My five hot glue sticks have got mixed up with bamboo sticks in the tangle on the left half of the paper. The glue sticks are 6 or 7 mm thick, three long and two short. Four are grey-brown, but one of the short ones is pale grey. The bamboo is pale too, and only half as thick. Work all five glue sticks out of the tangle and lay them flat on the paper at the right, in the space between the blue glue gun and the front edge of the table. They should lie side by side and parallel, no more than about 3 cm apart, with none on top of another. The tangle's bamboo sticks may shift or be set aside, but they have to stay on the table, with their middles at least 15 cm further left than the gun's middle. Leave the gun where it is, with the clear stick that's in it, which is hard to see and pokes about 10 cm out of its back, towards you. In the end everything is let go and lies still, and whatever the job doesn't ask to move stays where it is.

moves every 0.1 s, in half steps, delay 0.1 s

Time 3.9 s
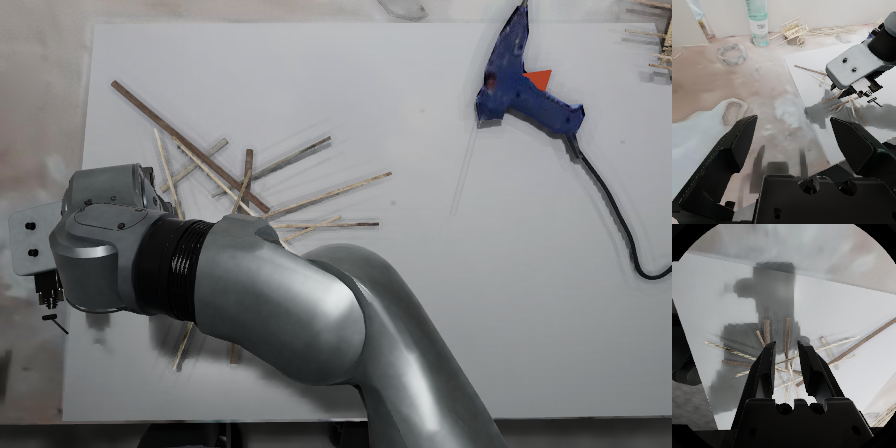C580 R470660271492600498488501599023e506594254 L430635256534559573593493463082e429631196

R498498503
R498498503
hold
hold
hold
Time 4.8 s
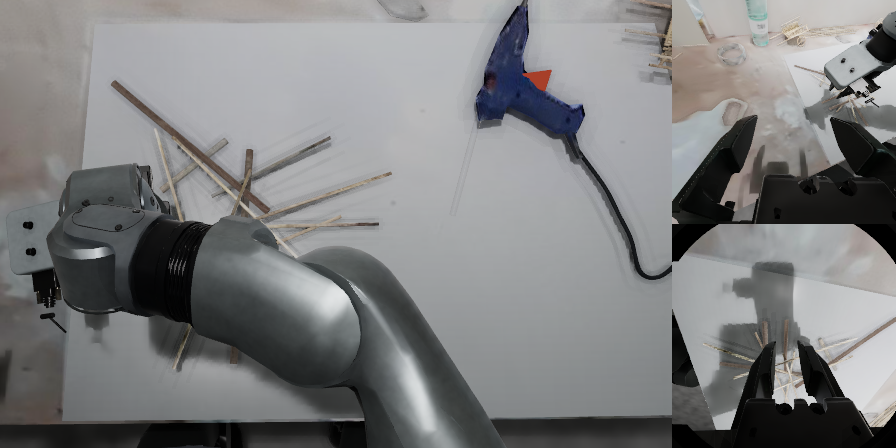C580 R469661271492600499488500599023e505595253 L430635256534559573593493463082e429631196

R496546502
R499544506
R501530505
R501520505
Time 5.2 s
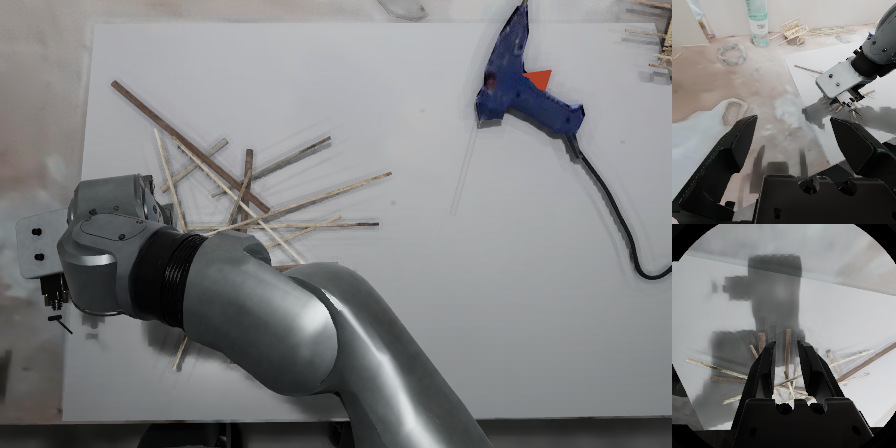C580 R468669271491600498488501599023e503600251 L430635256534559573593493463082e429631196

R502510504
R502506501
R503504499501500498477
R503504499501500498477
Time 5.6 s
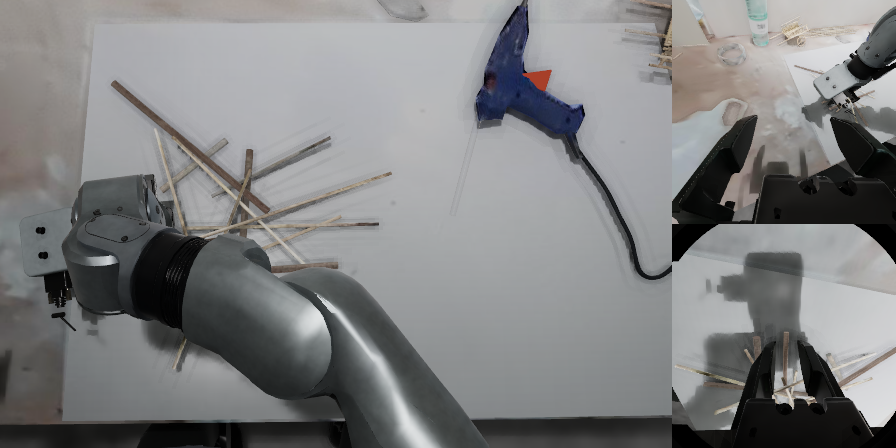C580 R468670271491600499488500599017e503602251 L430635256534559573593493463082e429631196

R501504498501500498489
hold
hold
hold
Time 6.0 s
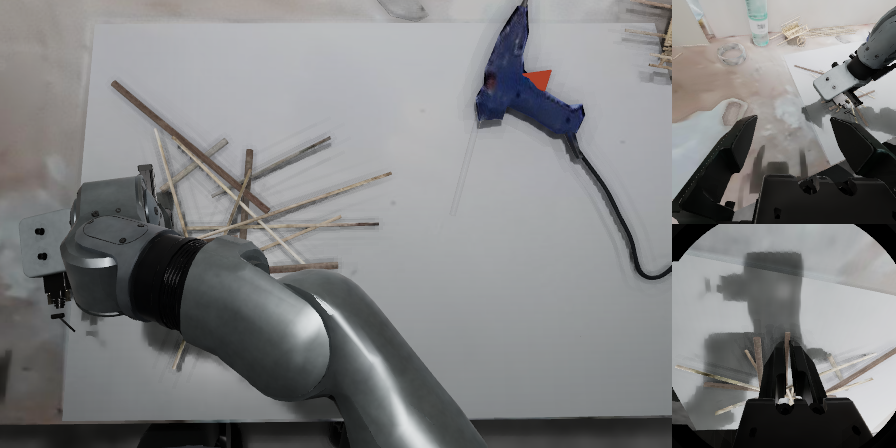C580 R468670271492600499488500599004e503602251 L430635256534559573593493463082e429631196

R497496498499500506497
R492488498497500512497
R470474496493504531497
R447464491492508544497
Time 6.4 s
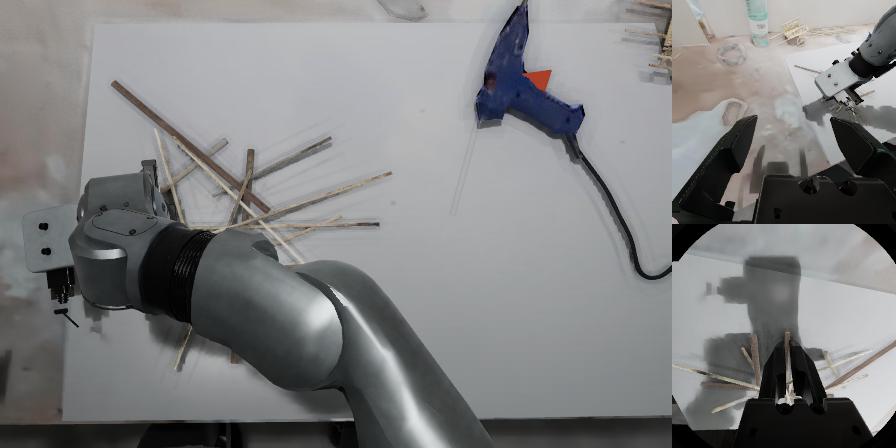C580 R468669273488599500489499599004e505601252 L430635256534559573593493463082e429631196

R428458496493516547497
R417456499494520541497
R426446511496524526497
R442436523497524512497
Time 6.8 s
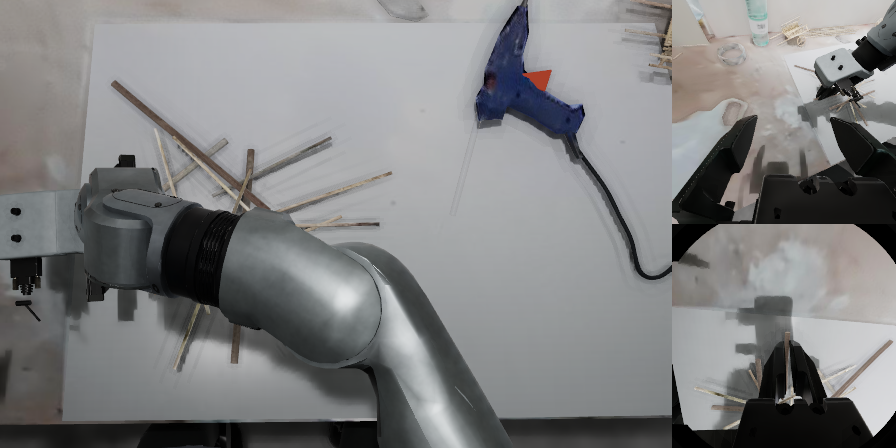C580 R457663273465594500498499600004e507600254 L430635256534559573593493463082e429631196

R466442522496520502497
R486456520497516498497
R501476514497510498497
R504490509
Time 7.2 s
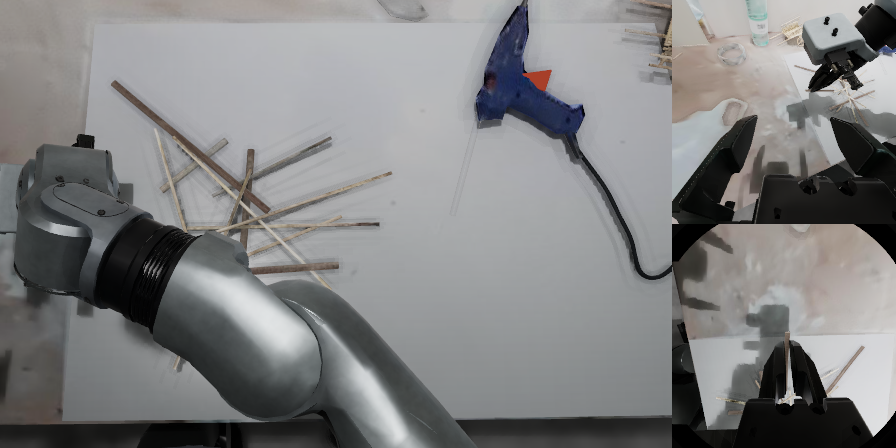C580 R450654275463593502507500600004e500597249 L430635256534559573593493463082e429631196

R507498509
R502498504
hold
hold
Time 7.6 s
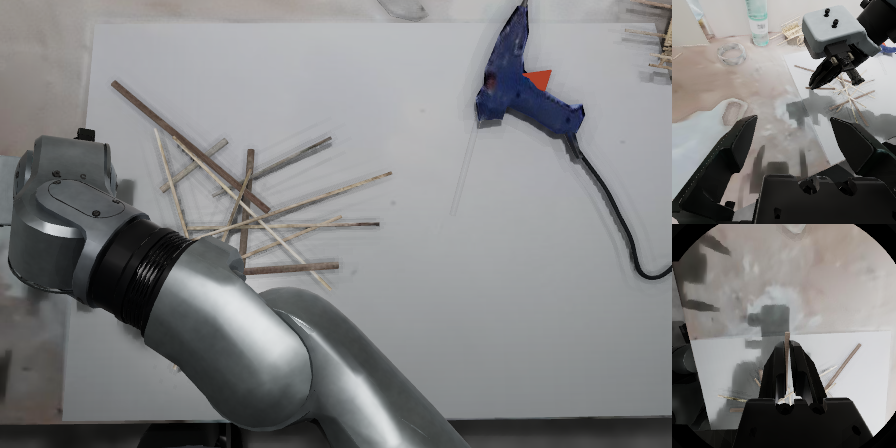C580 R451653276464593503509501600004e499597248 L430635256534559573593493463082e429631196

R502498504
hold
R519500500501502498497
R536500498499504497497
R574502486496506495497
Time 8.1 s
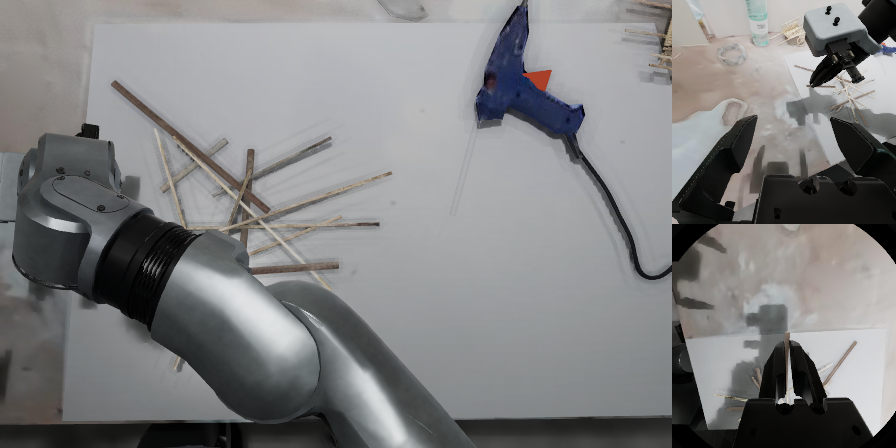C580 R453653278464593505510498599004e502596250 L430635256534559573593493463082e429631196

R595506471493504491497
R622504468493506491497
R625504459492504490500
R635504462493506491500e629520514
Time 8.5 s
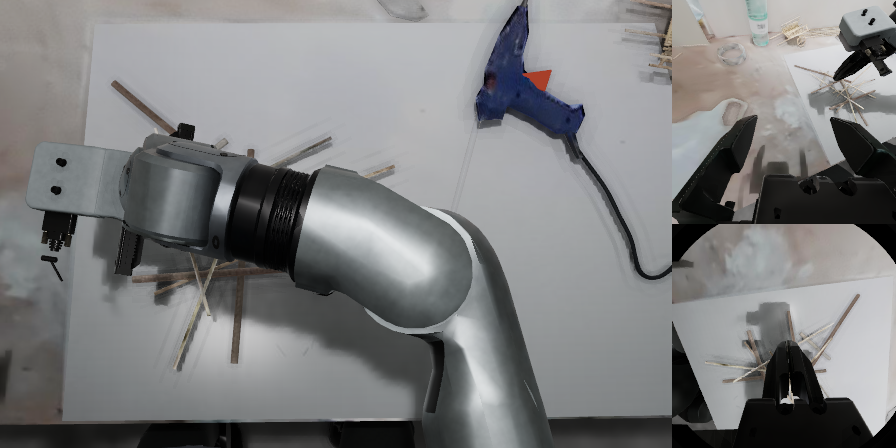C580 R473655278471595506518499598000e521594259 L430635256534559573593493463082e429631196

R634502459493504491500e625518498
R637502466495504492500
R638500473498504492500
R636508472496506491500
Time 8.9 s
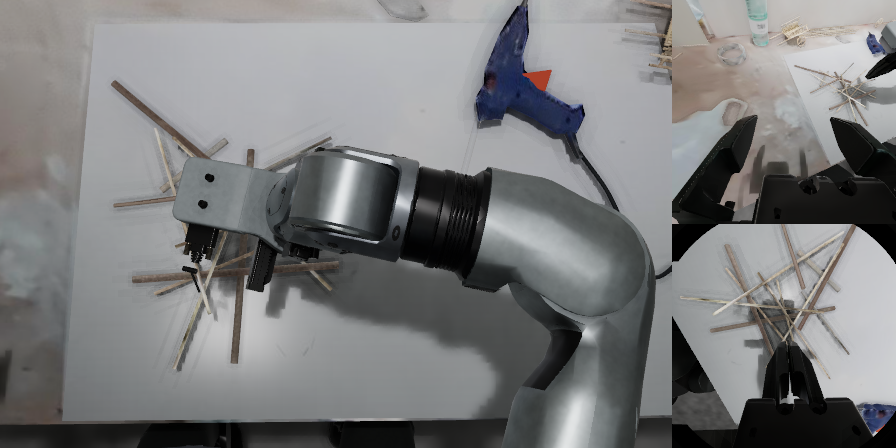C580 R501657274478597505526501596000e544596259 L430635256534559573593493463082e429631196

R638516476496506491500
R633518477498504492500
R628518481500504493500
R615516483500502493500
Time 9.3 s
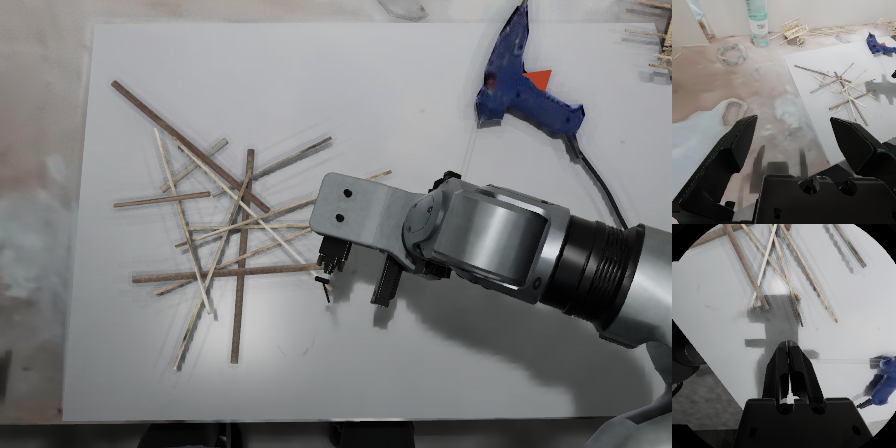C580 R528660270486599504534501594000e563594249 L430635256534559573593493463082e429631196

R610516487499504495500e550494432
R598516489499502495500e538498441
R592516495501502494500
R560518505
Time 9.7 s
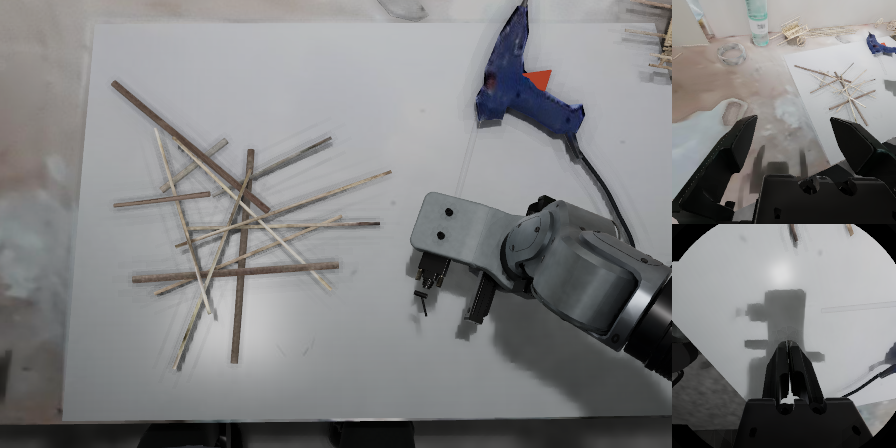C580 R548663267491600502539502592000e572592238 L430635256534559573593493463082e429631196

R542530500501500498500
R516530500
R505526503
R498518503
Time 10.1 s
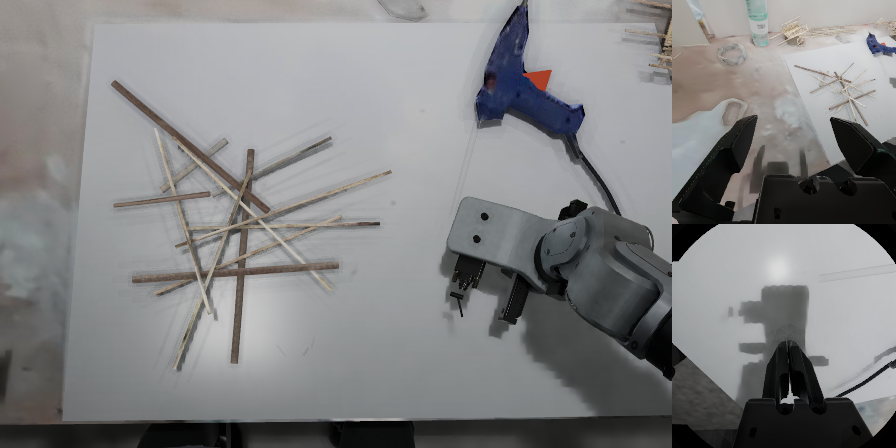C580 R555668266492600502539501592000e573593235 L430635256534559573593493463082e429631196

R498512503
R499506502
R497502501
hold
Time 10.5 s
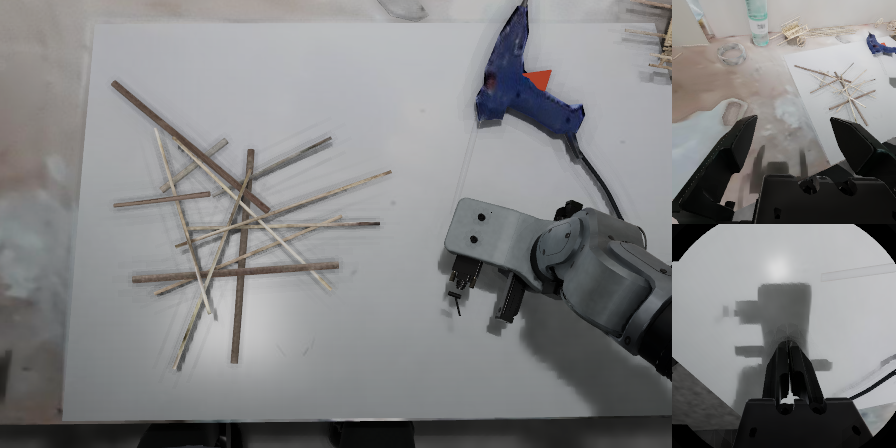C580 R556670267492600502539501592000e573594235 L430635256534559573593493463082e429631196

R496500500
R496500500
R496500500
R496500500
R496500500
R497498501
R497498501
R497498501
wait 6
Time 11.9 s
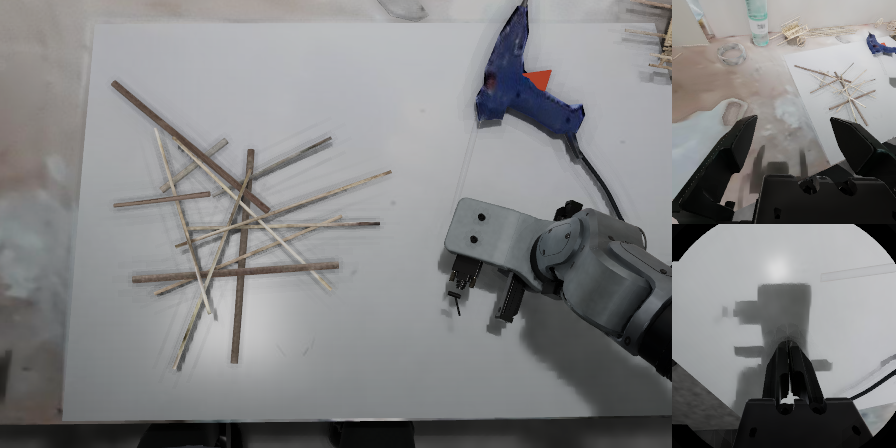C580 R556670267492600502539501592000e573594235 L430635256534559573593493463082e429631196

hold
R498488499
R498476499
R482458503500498500514
R461448507498494499506
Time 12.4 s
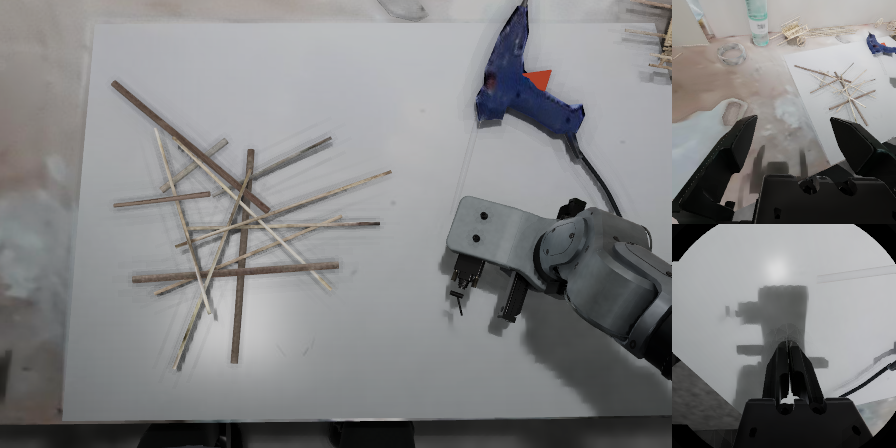C580 R555668267492600504538500592001e573593235 L430635256534559573593493463082e429631196

R423454512498488499500
R397468515496484500500
R376480516496482500506
R374480523498484499507
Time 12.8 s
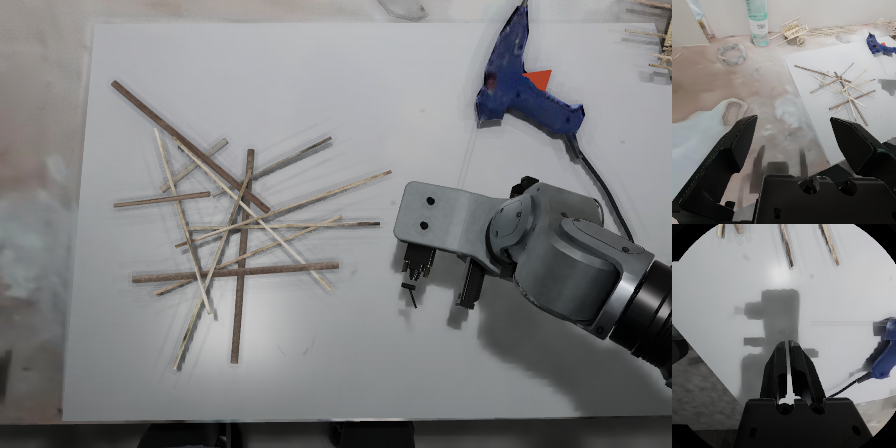C580 R540661270491600502529501596003e568593243 L430635256534559573593493463082e429631196

R373482524499484497508e410530579
R374480527499484497500e398520569
R373478533501484498506
R374476539504484498505
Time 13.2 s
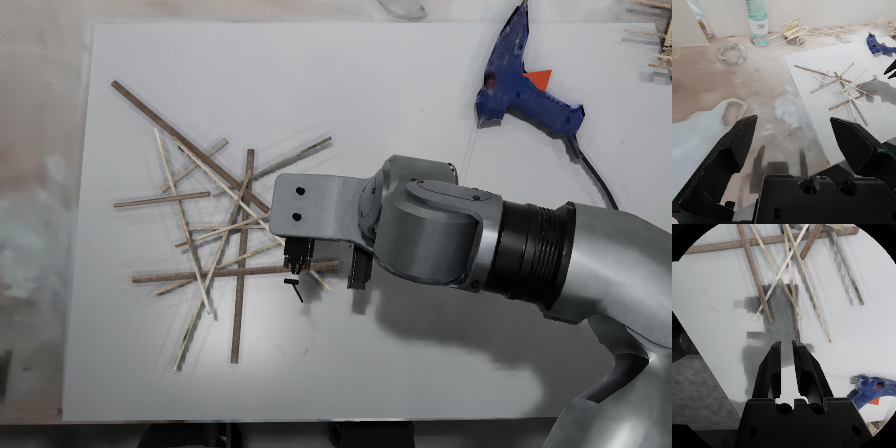C580 R515658273491600499515502599012e551597256 L430635256534559573593493463082e429631196

R375482537504484498507
R375484537502482497505
R390490536503484499506
R405496534503486499500
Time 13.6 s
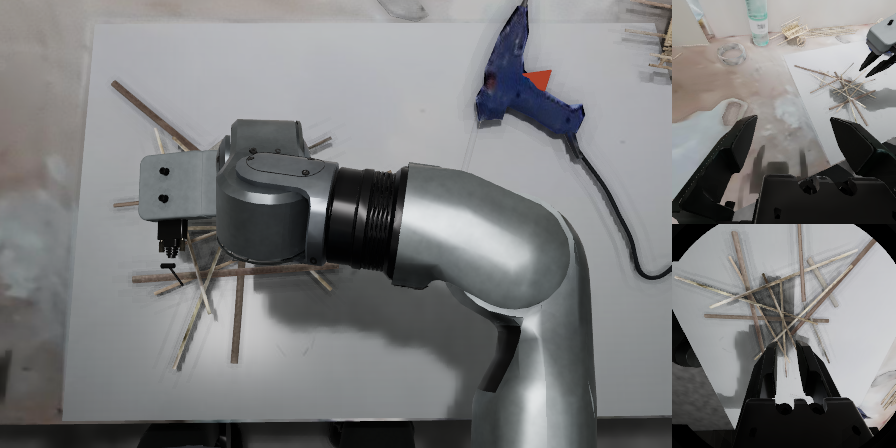C580 R491655278491600498502502600020e529595261 L430635256534559573593493463082e429631196

R443502529503494499500
R468502525
R493500519
R498498511
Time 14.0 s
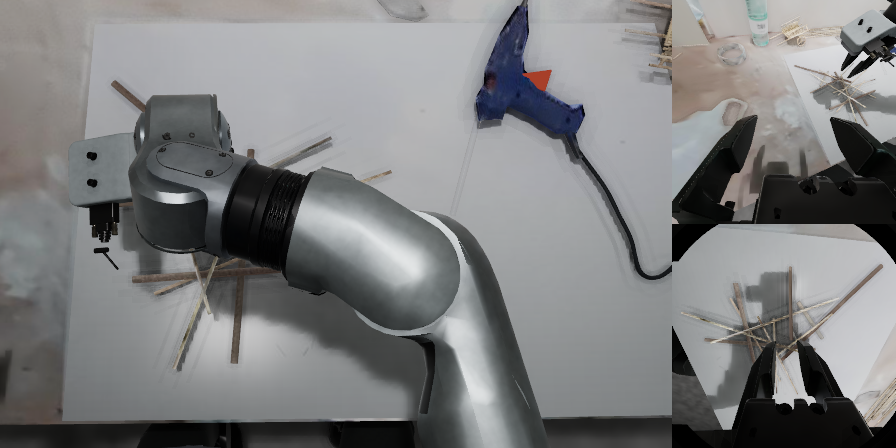C580 R481656281491600498498502600022e517595259 L430635256534559573593493463082e429631196

R502496508
R501496505
R501496505
R501496505
R501496505
R501496505
R501496505
R501496505
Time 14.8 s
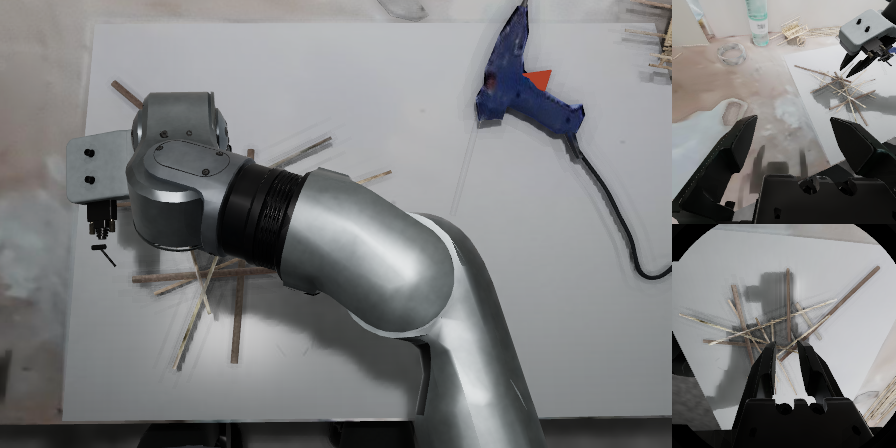C580 R481656282491600498498502600022e516595259 L430635256534559573593493463082e429631196

R501498503
hold
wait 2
R499506502
R498512503501498498500
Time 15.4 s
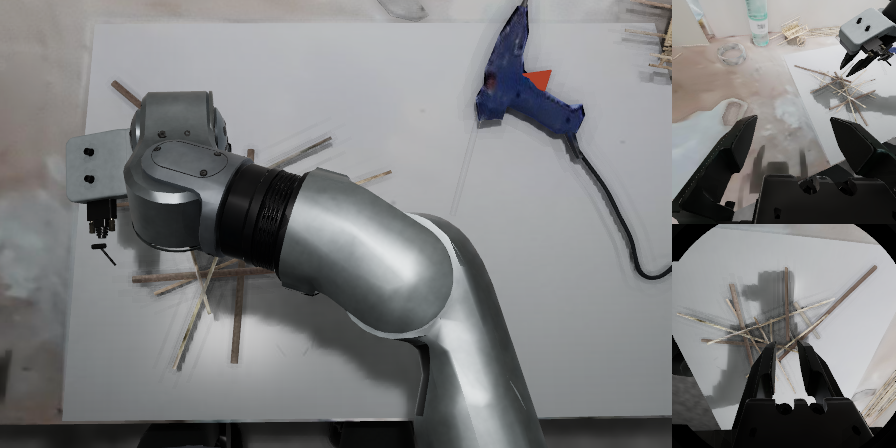C580 R481655282492600499498501600022e516595259 L430635256534559573593493463082e429631196

R498526503500496500500
R500536504
R500538504500496500500
R500536504
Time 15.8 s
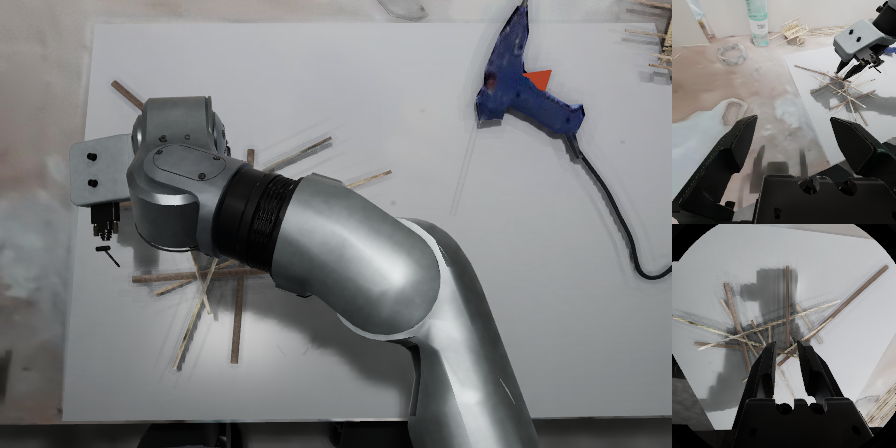C580 R480660282492600498496501600022e515598258 L430635256534559573593493463082e429631196

R500526504
R501518503
R501508503
R502504501
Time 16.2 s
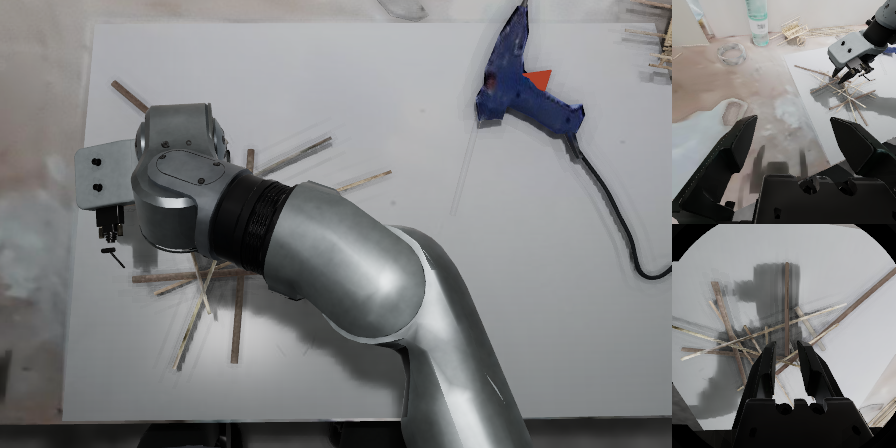C580 R480664283492600499495501600022e514601258 L430635256534559573593493463082e429631196

R500502500500500500477
R500502500500500500477
R500504500500500500489
hold
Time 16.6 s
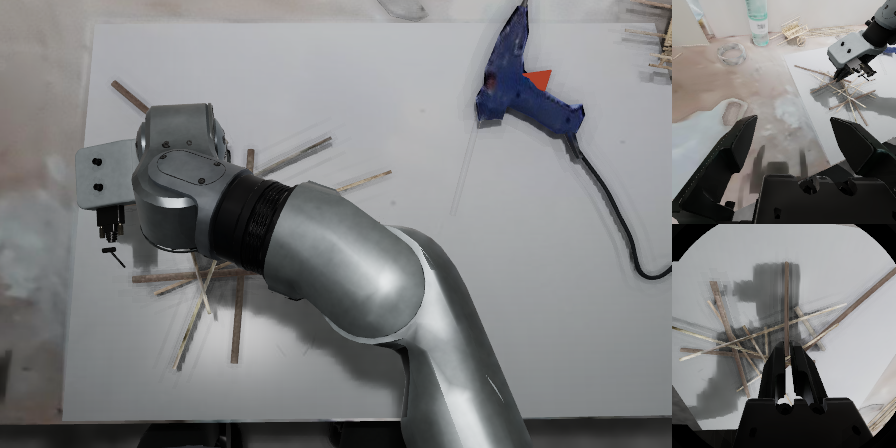C580 R480664283492600499495500600004e514601258 L430635256534559573593493463082e429631196

hold
hold
R503492499
R503480499
R505462499
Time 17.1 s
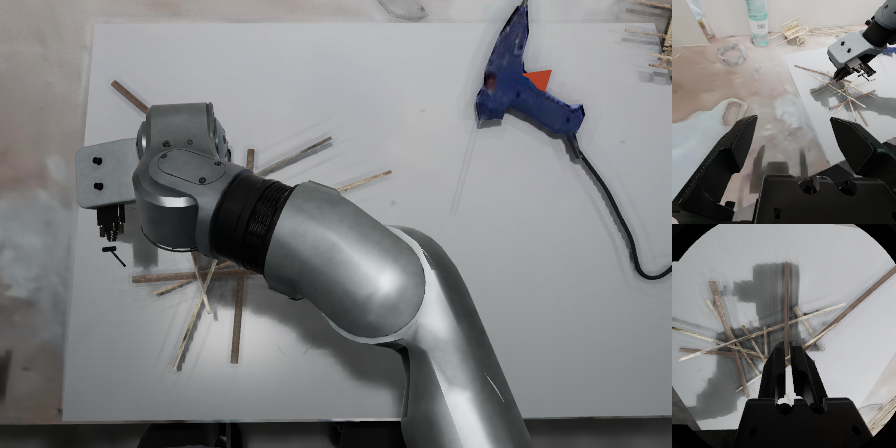C580 R480663283492600500495500600004e514600258 L430635256534559573593493463082e429631196

R505448496
R504452493
R503462490
R501478491
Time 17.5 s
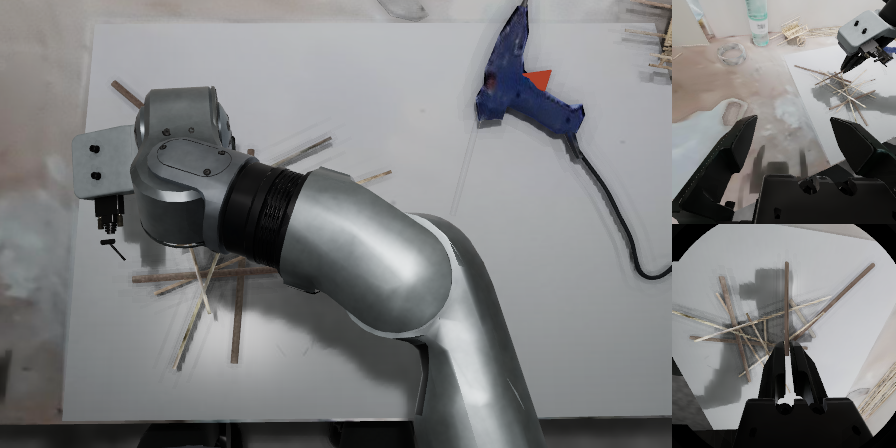C580 R482656284493600501494499600004e516595259 L430635256534559573593493463082e429631196

R499488495
R496494495
R497496498
R497496498
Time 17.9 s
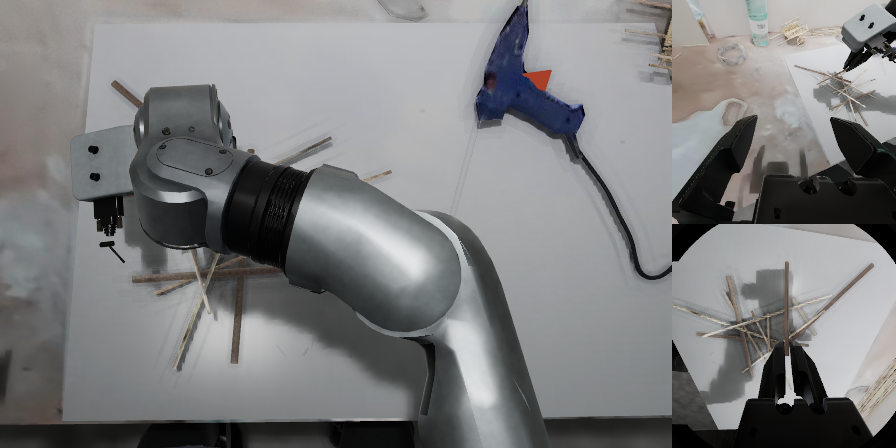C580 R482654283493600500495500600004e517594259 L430635256534559573593493463082e429631196

R497496498
R497496498
R497496498
R497496498
R498496496
R497496498
R497496498
R498496499
R498496499
hold
R515498495500502504496
R531498491500506504496
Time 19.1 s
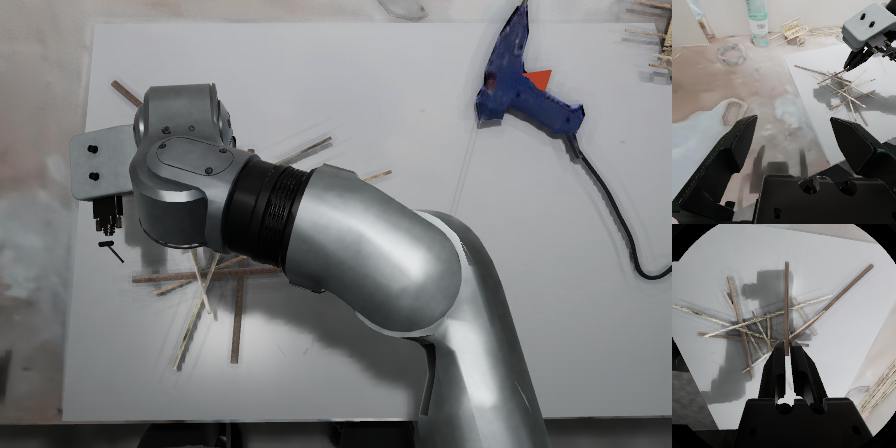C580 R482654283492600500495500600004e519594259 L430635256534559573593493463082e429631196

R569500478499510509496
R593502465500512512496
R619506457501516514496
R619508450501512517496
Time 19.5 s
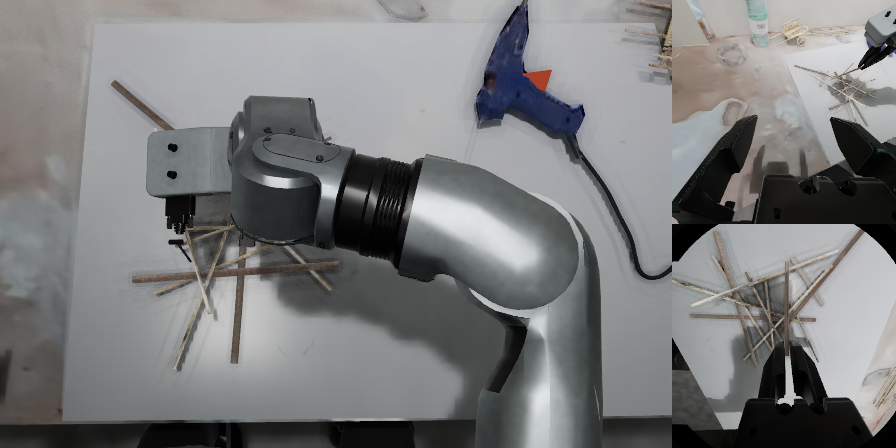C580 R498655282488599501505499600004e536595260 L430635256534559573593493463082e429631196

R625510451504514521496
R624512453505512522496
R622512452505512522496
R622512456507510523496e603484368
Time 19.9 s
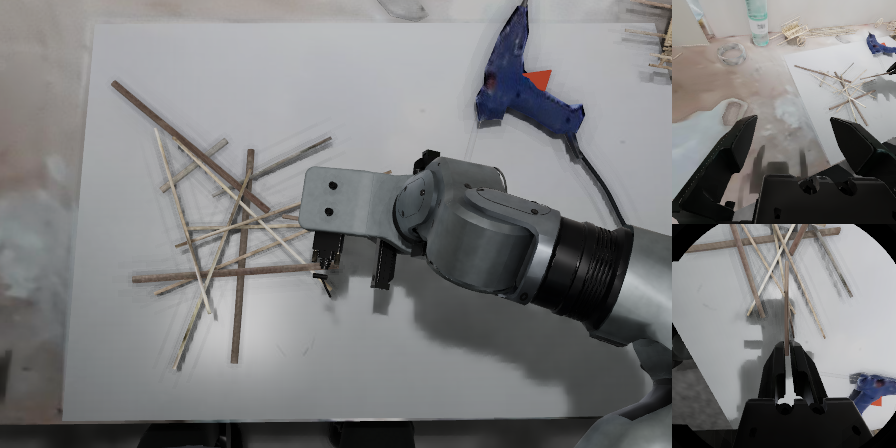C580 R525659274480598504520500598004e563596248 L430635256534559573593493463082e429631196

R622512459505510522496e572476368
R616508469508508521496
R608498483513508522496
R609502481510510518496
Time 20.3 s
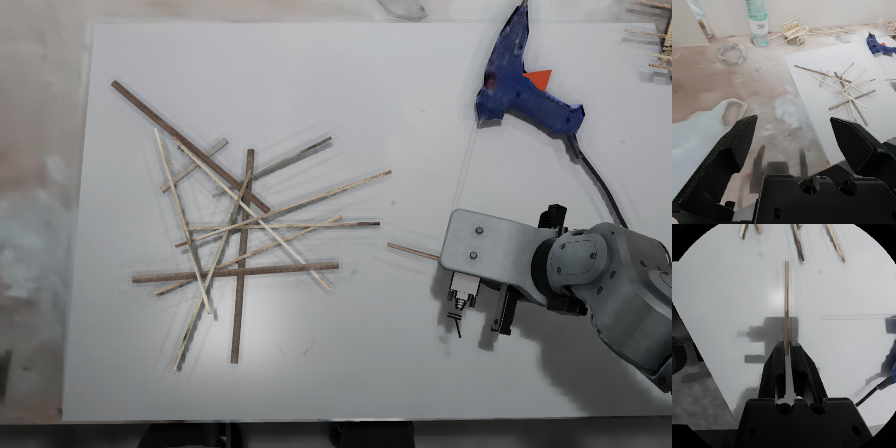C580 R549662265470595508530501595004e576592227 L430635256534559573593493463082e429631196

R599508478507510516496
R595514478505510515496
R570522484504510512496
R550526490503508507496
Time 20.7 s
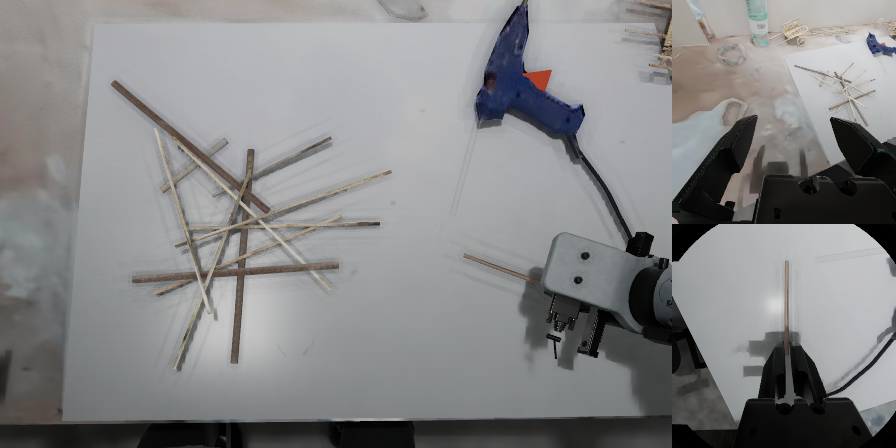C580 R566665261463592513536501593004e577590221 L430635256534559573593493463082e429631196

R524528496502506504496
R515528495
R509520493
R509514493
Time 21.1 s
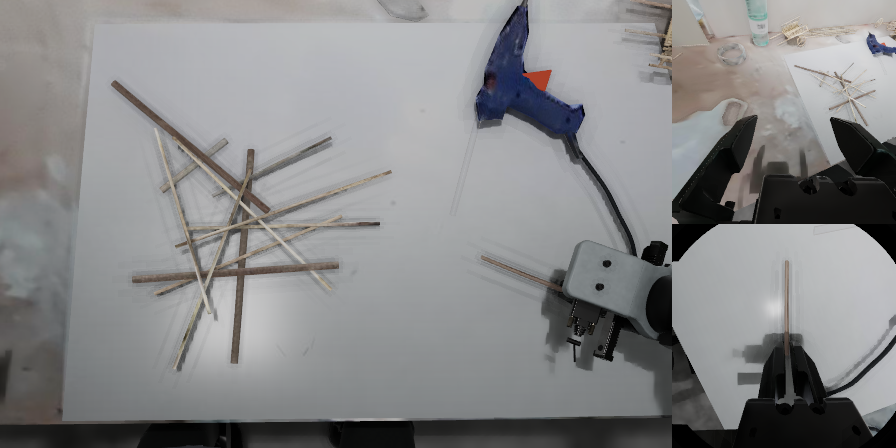C580 R570669261460590516538500593004e577594222 L430635256534559573593493463082e429631196

R507506492
R505504491
R505502491
R505502491
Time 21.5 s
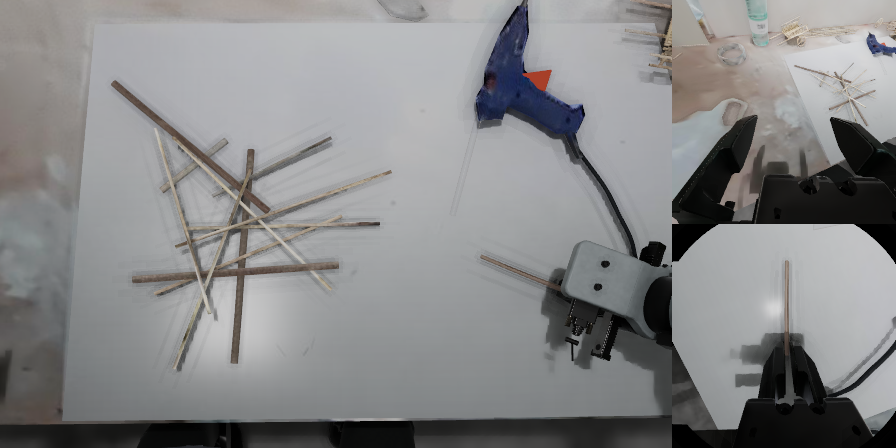C580 R570670261460590516538500593004e578595222 L430635256534559573593493463082e429631196

R505502491
R505502491
R503500495
hold
hold
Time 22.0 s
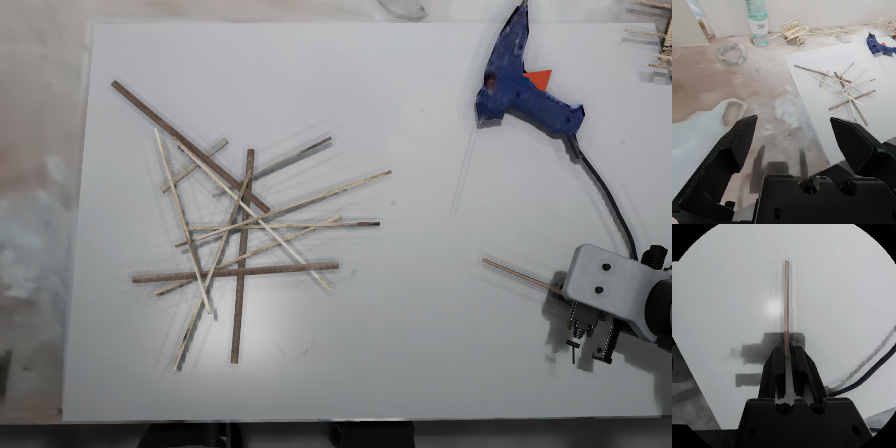C580 R570671260461591516538501592004e578595222 L430635256534559573593493463082e429631196

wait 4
R500500500499500502514
R500500500499500502509
R502500501500500500506
hold
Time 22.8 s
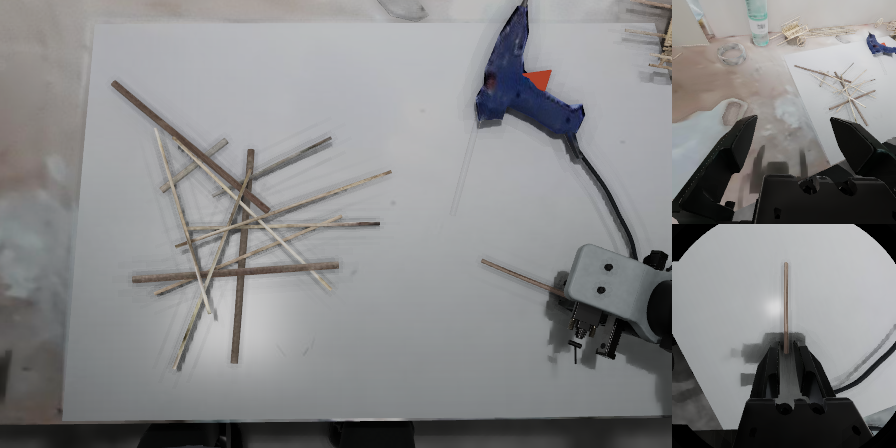C580 R571671260461591516539501592013e578595222 L430635256534559573593493463082e429631196

hold
hold
R497488501
R497476501
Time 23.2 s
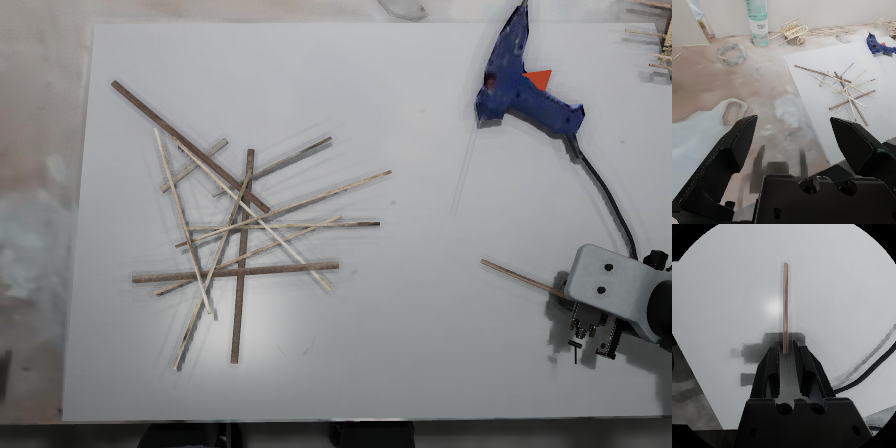C580 R571670260461591515539501592013e578594222 L430635256534559573593493463082e429631196

R483458509
R464448518502502504500
R427458533506506506500
R398474541507508509500
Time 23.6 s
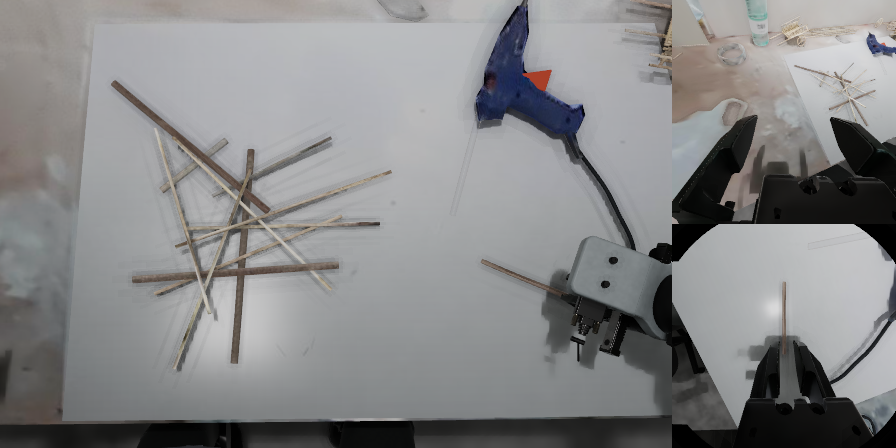C580 R567663262461590517539500592013e577590221 L430635256534559573593493463082e429631196

R374486550507510509500
R370492553508510507500
R366494552506510506500
R369494552507512504500
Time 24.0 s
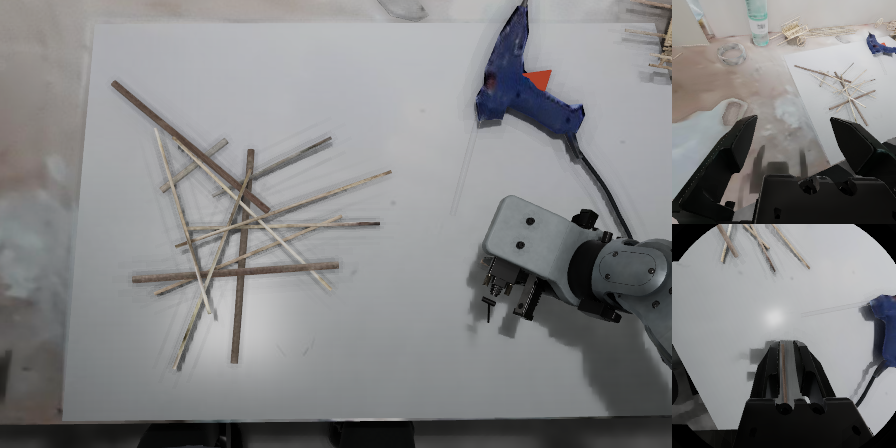C580 R546661271457587523544498590013e576592225 L430635256534559573593493463082e429631196

R370492553507512504504
R373492552509512505500e460574579
R374492555509512505500e443576580
R376486563511514504500
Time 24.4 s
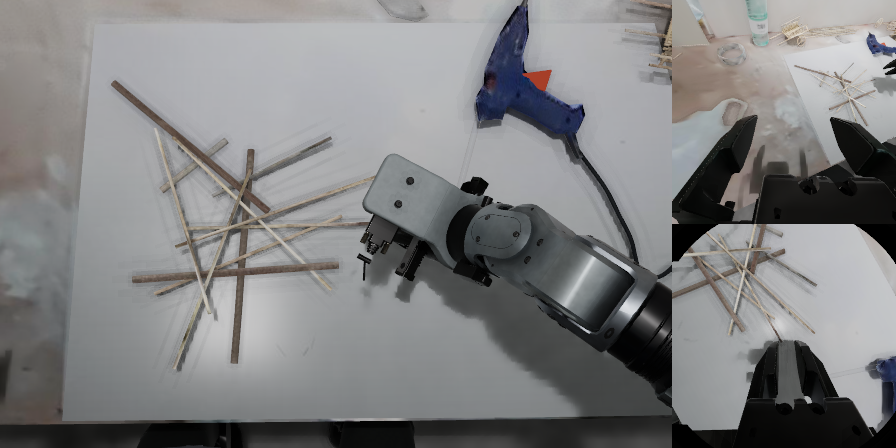C580 R522661279455585528549497587016e571602238 L430635256534559573593493463082e429631196

R382482569512514503500
R379486565511514504500
R378488564510514506500
R377486566512514507500
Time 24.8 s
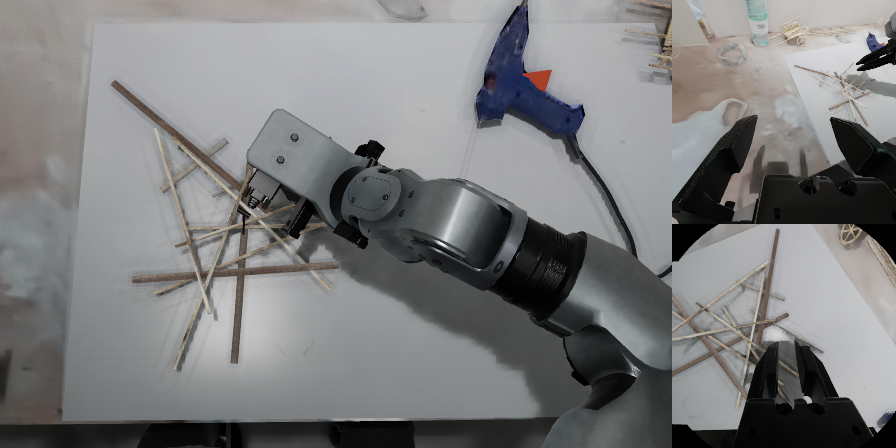C580 R499660289454582536554494584016e555612251 L430635256534559573593493463082e429631196

R377486566512514507505e375516533
R379486570513514505505e368504521
R393488566514514504500
R406490563514512504500
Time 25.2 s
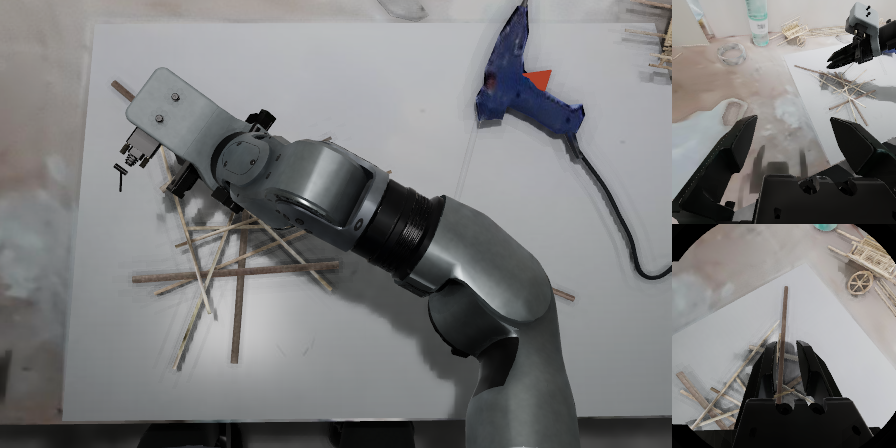C580 R476660298454578542560493580021e534615257 L430635256534559573593493463082e429631196

R441498544511508504500
R467500532508504502500
R487498518507500500500
R484490507507496500500
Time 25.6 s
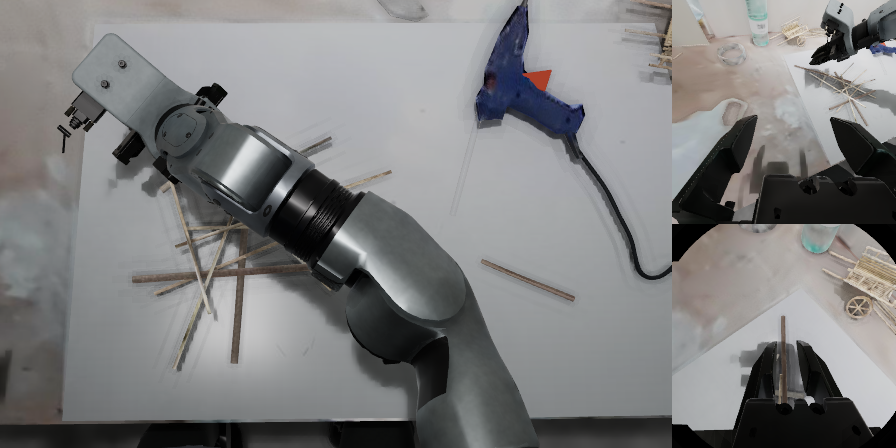C580 R468661305455576547565492575021e521613257 L430635256534559573593493463082e429631196

R486486503507496500500
R484484500506494501500
R484486500506494501500
R484486500506494501500
R484486500506494501500
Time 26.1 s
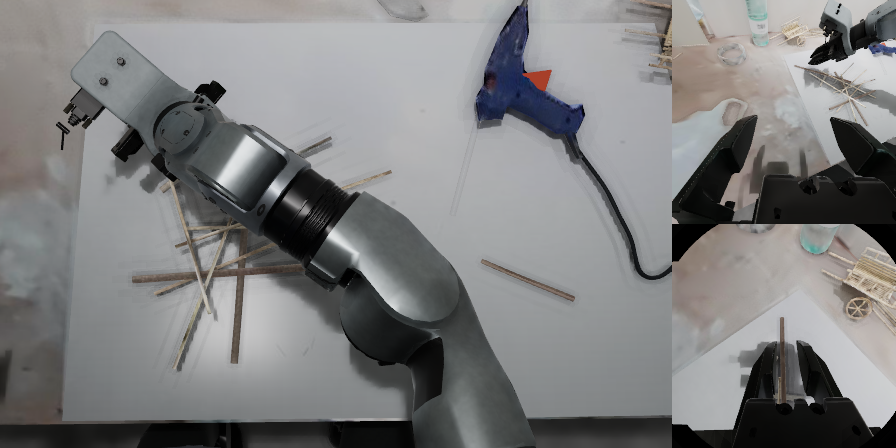C580 R468662306456576548565491575021e520613256 L430635256534559573593493463082e429631196

R485486498504494500500
R485486498504494500500
R485486498504496500500
R487486499504496500500
R485488498504494500500
R485486498504494500500
R485486498504494500500
R485486498506494501500
R485486498506496501500
R482492499504494500500
R480498502504496500500
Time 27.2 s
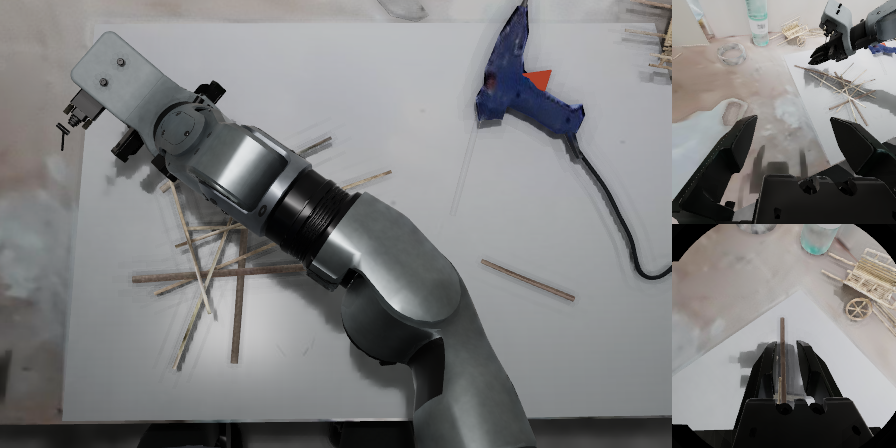C580 R468662305455576548565491575021e519613256 L430635256534559573593493463082e429631196

R477512503504496500500
R478520505506496501500
R481522505507494500500
R488524509507496500500
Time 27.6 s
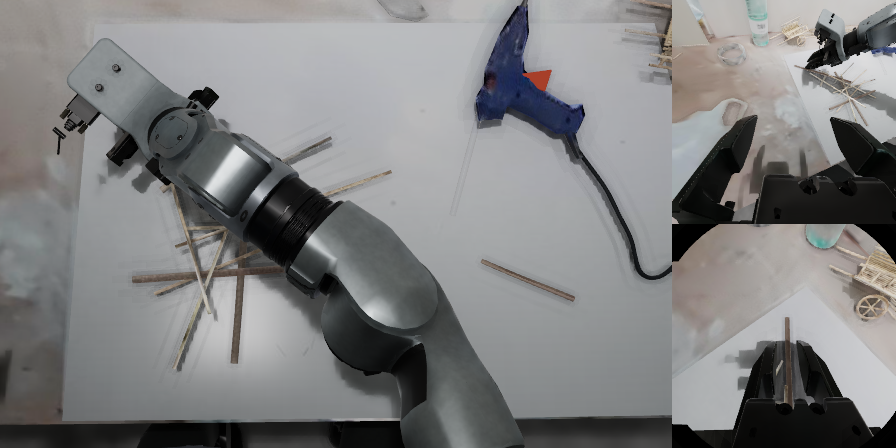C580 R466666305455576547566492575021e516614255 L430635256534559573593493463082e429631196

R491516507505496499500
R492508505505496499500
R491494507508494498500
R485488502507492500500
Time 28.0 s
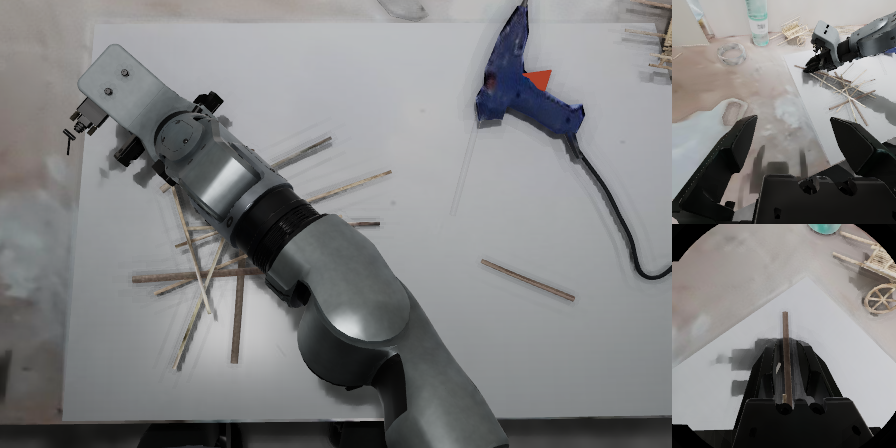C580 R466670306456576548566492574021e512614253 L430635256534559573593493463082e429631196

R486488501507492500500
R484488500505494499500
R482486499505492499500
R487488499505494499500
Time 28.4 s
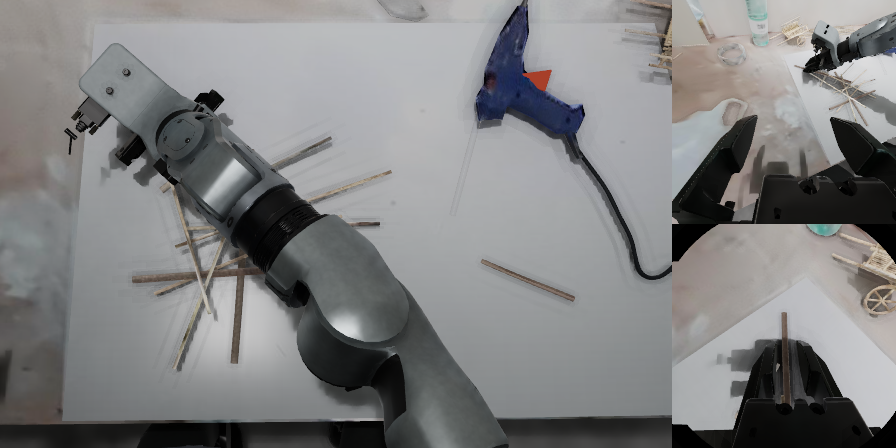C580 R466670306455576548566492575021e512614253 L430635256534559573593493463082e429631196

R487488502507494500500
R485488498505494499500
R485490498505494499500
R487490499505494499500
